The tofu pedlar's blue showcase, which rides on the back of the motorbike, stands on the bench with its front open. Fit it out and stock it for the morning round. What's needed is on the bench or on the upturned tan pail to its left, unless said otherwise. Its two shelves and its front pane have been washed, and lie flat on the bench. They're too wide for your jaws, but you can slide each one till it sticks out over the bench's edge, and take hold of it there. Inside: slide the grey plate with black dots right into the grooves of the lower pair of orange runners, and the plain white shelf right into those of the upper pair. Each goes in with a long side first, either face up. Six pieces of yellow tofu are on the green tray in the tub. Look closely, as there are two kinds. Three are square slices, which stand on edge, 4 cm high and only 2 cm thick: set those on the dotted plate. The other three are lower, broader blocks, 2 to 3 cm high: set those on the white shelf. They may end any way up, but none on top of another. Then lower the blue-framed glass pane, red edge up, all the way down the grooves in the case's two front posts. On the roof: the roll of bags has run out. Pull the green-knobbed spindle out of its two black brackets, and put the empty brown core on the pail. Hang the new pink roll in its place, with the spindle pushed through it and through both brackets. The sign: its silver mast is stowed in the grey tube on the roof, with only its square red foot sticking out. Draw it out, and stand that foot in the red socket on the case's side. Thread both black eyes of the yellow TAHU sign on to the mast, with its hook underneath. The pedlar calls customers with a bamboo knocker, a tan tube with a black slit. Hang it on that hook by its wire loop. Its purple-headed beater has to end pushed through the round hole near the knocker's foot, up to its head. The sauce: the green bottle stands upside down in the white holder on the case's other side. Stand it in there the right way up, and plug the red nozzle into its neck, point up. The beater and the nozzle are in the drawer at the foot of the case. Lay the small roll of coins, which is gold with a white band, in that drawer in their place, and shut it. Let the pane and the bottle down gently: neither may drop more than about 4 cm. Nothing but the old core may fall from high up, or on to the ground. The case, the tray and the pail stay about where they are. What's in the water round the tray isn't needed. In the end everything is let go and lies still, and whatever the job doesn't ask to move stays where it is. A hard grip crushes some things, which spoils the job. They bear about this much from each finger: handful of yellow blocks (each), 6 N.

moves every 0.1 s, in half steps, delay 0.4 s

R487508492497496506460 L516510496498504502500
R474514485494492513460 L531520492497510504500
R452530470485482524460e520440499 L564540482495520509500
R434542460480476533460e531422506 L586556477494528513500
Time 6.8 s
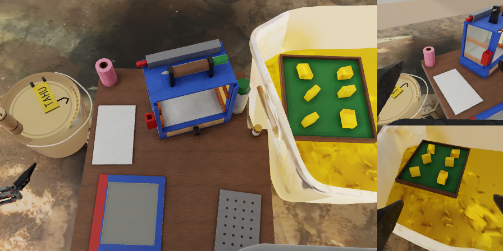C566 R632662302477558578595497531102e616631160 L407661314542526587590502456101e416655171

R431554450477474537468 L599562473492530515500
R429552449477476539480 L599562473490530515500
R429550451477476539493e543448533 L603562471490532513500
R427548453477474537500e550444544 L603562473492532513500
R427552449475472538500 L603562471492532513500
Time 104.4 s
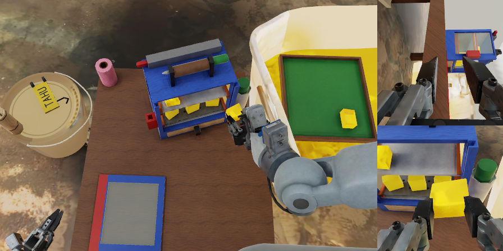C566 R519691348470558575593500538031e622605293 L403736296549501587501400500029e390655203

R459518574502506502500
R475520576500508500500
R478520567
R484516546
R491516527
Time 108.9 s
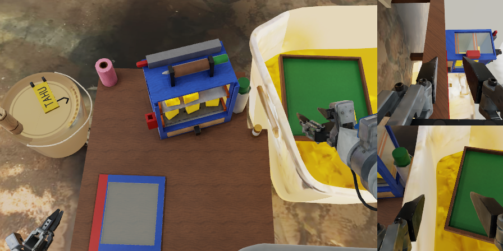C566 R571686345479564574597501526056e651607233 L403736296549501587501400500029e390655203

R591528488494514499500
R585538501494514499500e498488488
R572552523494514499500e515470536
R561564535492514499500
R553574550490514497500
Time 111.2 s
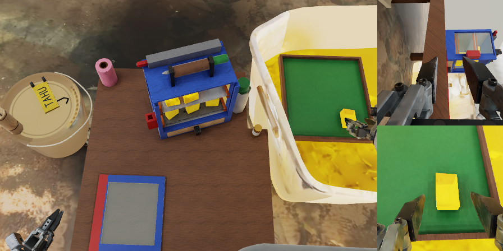C566 R615717355501574567600501497056e651607241 L403736296549501587501400500029e390655203

R503520508
R502510504500500500495
R501502504500500500495
R501498504500500500495
R500498502500500500495
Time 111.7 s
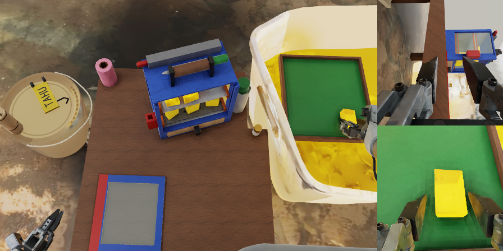C566 R615726359502575566600501496052e649607252 L403736296549501587501400500029e390655203

R500498502500500500495
R500498502500500500495
R500498502500500500495
R500498500500500500495
R500498500500500500495
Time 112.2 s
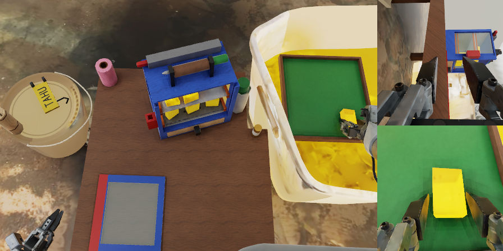C566 R615727359502575566600501496045e649608253 L403736296549501587501400500029e390655203

R500500500500500500495
R500500500500500500495
R500500500500500500495
R500500500500500500495
R500500500500500500495
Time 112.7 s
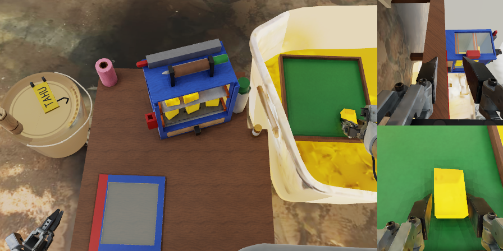C566 R615727359502575566600501497038e649608253 L403736296549501587501400500029e390655203

R500500500500500500495
R500500500500500500495
R500500500500500500495
R500500500500500500495
R500500500500500500495
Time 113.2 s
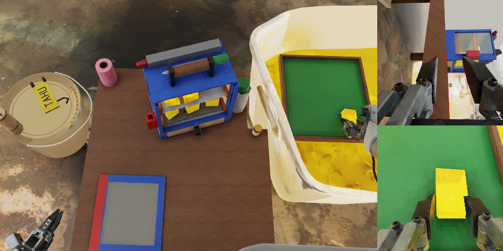C566 R615727359502575566600501497032e649608253 L403736296549501587501400500029e390655203

R500500500500500500509
R500480498
R499458496
R500434498
R498422498
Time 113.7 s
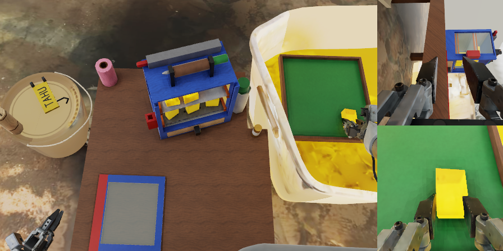C566 R615727359502575566600501497029e649607252 L403736296549501587501400500029e390655203

R496436501
R494454503
R496478501
R500490502
hold
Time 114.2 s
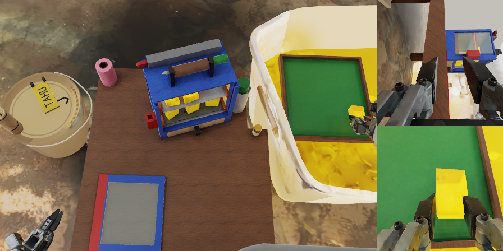C566 R616716357502576565600501496029e651606243 L403736296549501587501400500029e390655203

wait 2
R495482491504498501500
R489468479508498503500
R475440459515494508500
R463418444522490511500
R453412446522490513500
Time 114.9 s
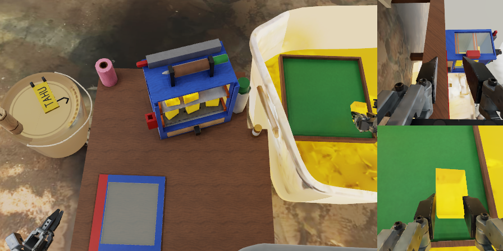C566 R615711357502575566600501497029e651607237 L403736296549501587501400500029e390655203

R444414455522490511500
R430426475519490508500
R418442488517490506500
R401458511515488504500
R392474522510488503500
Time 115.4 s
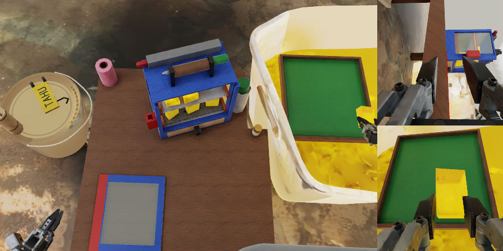C566 R609695346493564576600507503029e651616212 L403736296549501587501400500029e390655203

R382484527508486501500
R381488529508488499500
R381490531506488499500
R379494530506486499500
R386500521506486497500
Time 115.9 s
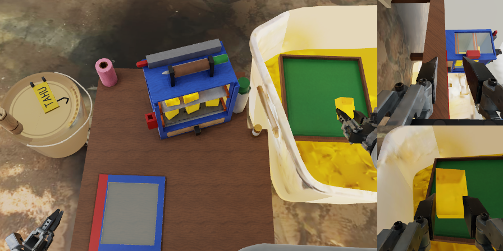C566 R587683348484553583599510513029e650615215 L403736296549501587501400500029e390655203

R387506514504486498500
R389518502501486496500
R390526494501486494500
R391538480499486492500e442522610
R390544472497486492500e437532603
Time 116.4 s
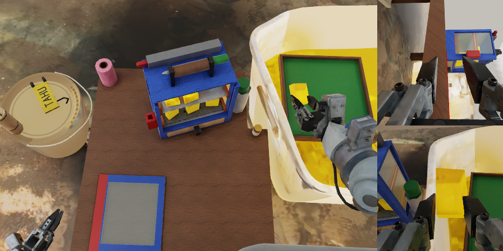C566 R559679355476547585597508523029e648602253 L403736296549501587501400500029e390655203

R390544476495486495500
R391540486495488495500
R404526520498494496500
R409514548500500498500
R441510576502510500500
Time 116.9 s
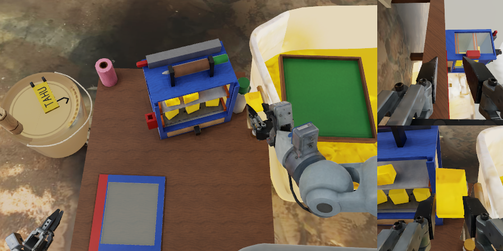C566 R532687352469549582594502534029e633604282 L403736296549501587501400500029e390655203

R460516582502514502500
R480522581500516500500
R481522573500514500500
R490518550502508500500
R496518529
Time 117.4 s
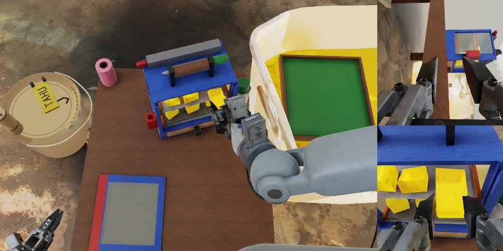C566 R511692361470551581594500535029e614610301 L403736296549501587501400500029e390655203

R497512510e487494508
R498506502e489488505
hold
hold
hold
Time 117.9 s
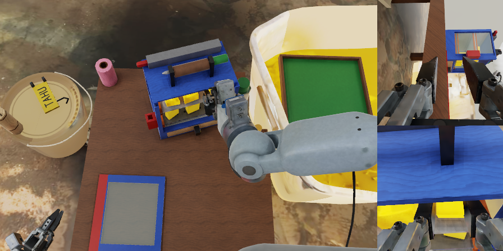C566 R508697373476550583596500527029e605615305 L403736296549501587501400500029e390655203

hold
R498502500498500500514
R498500500498500500511
R498498502500500500508
hold
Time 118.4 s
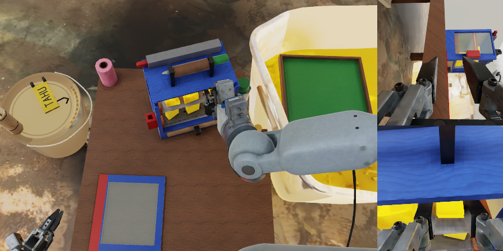C566 R508697374476550583596500528029e604613306 L403736296549501587501400500029e390655203

hold
hold
R504492483
R510486466
R516472437500494500500
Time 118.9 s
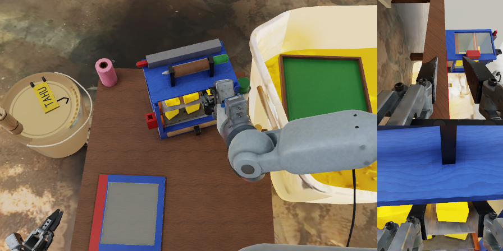C566 R508697374476551583596500528040e605613306 L403736296549501587501400500029e390655203

R522466419500490500500
R518470403498480498500
R509480396498472496500
R487512399495464495540
R465542402491460491540
R458562409491458489540
